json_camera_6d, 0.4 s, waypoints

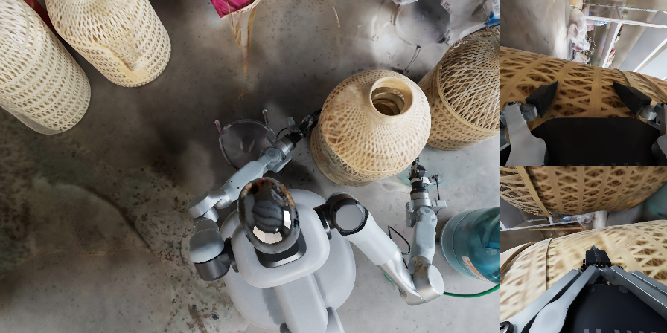R 679 -59 1636, 6 -91 41, -5 41 91, 0. L 300 -222 1696, 74 -64 21, -2 -33 -94, 92. Camera 1963, -7 -16 -98
{"right": {"position": [0.679, -0.059, 1.636], "rotation": [0.997, 0.076, 0.021, -0.050, 0.409, 0.911], "gripper": 0.000}, "left": {"position": [0.300, -0.222, 1.696], "rotation": [-0.669, -0.696, 0.261, -0.022, -0.333, -0.943], "gripper": 0.092}}

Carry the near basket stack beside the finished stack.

{"right": {"position": [0.659, -0.070, 1.634], "rotation": [0.998, 0.035, 0.047, -0.057, 0.395, 0.917], "gripper": 0.000}, "left": {"position": [0.323, -0.208, 1.679], "rotation": [-0.639, -0.719, 0.275, -0.042, -0.324, -0.945], "gripper": 0.092}}
